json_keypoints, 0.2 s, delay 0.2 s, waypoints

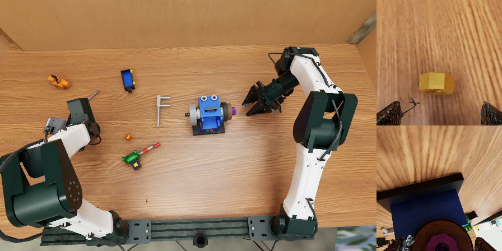R 395 -189 90, -26 67 -69, -96 -10 27, 40. L 319 457 46, 14 71 -69, 99 -17 3, 52. Camera 62 39 785, 37 -2 -93, -3 -100 1
{"right": {"points": [426.4, -269.5, 172.5, 423.9, -185.7, 81.6, 366.1, -191.5, 97.9]}, "left": {"points": [301.9, 372.7, 128.9, 353.9, 451.4, 46.6, 283.2, 463.4, 44.6]}}

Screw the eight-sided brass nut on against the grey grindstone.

{"right": {"points": [426.4, -269.8, 172.7, 424.9, -185.6, 81.8, 365.9, -191.9, 97.8]}, "left": {"points": [301.4, 381.9, 116.4, 352.2, 458.1, 31.1, 282.3, 471.6, 31.2]}}
